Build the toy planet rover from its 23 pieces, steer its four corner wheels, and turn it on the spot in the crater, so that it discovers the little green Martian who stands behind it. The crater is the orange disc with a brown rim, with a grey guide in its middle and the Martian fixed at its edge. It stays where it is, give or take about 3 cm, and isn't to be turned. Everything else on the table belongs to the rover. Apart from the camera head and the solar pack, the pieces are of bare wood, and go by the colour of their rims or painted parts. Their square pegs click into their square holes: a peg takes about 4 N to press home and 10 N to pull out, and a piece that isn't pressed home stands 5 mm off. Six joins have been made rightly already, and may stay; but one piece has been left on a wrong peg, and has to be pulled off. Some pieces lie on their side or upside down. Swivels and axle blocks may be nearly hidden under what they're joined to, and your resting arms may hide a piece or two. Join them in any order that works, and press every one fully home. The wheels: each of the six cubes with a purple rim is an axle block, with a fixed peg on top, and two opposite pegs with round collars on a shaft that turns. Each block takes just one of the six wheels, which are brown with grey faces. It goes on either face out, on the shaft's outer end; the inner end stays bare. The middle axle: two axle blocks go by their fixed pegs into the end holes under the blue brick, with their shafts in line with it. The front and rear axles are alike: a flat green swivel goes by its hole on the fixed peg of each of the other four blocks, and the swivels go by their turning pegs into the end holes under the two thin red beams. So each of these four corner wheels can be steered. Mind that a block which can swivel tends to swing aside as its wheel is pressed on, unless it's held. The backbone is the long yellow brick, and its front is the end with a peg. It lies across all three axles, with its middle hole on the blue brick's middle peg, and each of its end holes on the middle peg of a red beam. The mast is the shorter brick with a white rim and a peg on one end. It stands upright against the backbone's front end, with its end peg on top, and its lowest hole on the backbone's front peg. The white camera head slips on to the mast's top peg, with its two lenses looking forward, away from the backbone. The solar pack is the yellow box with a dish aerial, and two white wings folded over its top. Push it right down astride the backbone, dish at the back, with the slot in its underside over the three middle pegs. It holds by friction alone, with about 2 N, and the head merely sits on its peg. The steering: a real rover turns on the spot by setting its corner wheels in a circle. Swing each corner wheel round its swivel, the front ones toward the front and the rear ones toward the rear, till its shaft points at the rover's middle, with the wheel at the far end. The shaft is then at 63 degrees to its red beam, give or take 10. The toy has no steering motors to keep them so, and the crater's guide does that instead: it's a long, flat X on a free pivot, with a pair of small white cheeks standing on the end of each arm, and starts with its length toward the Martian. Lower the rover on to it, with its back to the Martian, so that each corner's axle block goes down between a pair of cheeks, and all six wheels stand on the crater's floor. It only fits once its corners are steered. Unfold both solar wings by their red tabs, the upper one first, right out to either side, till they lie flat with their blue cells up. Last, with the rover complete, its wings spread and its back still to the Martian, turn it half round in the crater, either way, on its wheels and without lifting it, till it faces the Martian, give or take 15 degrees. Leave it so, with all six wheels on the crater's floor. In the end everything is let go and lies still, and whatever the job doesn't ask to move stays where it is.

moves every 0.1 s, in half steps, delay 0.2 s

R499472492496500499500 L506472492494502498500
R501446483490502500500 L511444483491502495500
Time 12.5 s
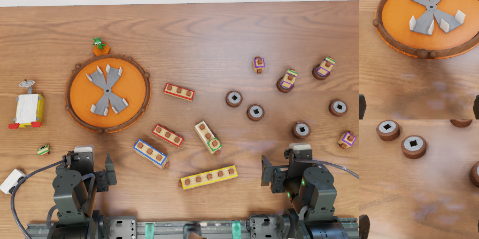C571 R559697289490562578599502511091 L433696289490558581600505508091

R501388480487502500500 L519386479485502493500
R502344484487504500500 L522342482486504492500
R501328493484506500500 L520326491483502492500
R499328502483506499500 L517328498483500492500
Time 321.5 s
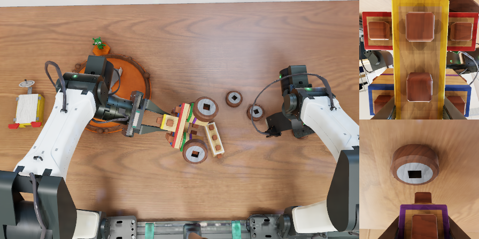C571 R586701316552585511478501597031 L487665303592539490523470593031

R505496494
R501496496
R501496496
R500496497
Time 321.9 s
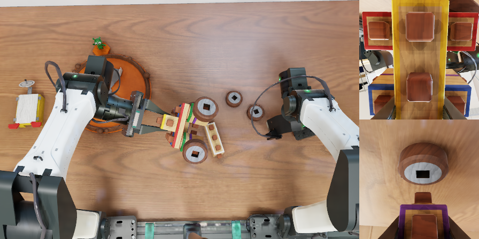C571 R587701315554584510478503597031 L487665303592539490523470593031

hold
hold
hold
hold
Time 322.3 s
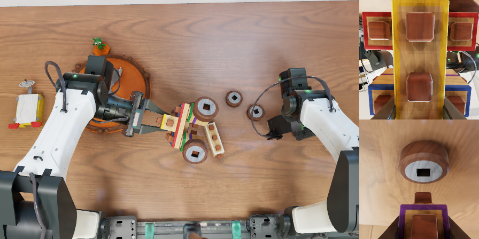C571 R587701315554584510478502597031 L487665303592539490523470593031

hold
R504510501502500497490
R509520502504500495490
R509526502
R508528503
R507522501
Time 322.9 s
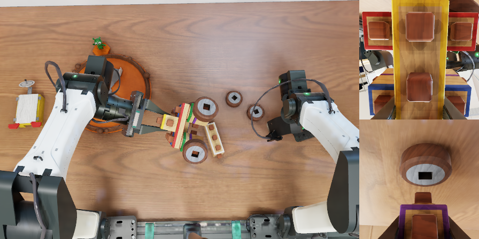C571 R587703314555583512477501597031 L487665303592539490523470593031

R507518498
R506516499
R504514501
R504514501
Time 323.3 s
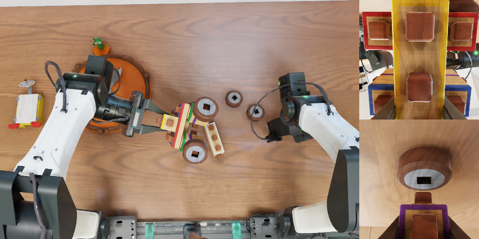C571 R587704315555583513477500597031 L487665303592539490523470593031

R504510498
R503506500
hold
hold
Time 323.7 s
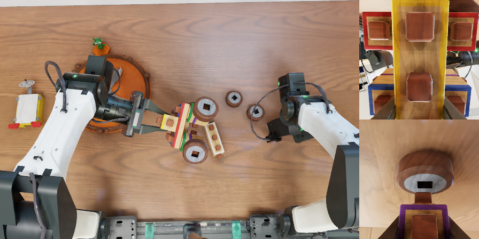C571 R588705315555582512478501597031 L487665303592539490523470593031

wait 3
R500502500
R500506503
R500508503
R500508503
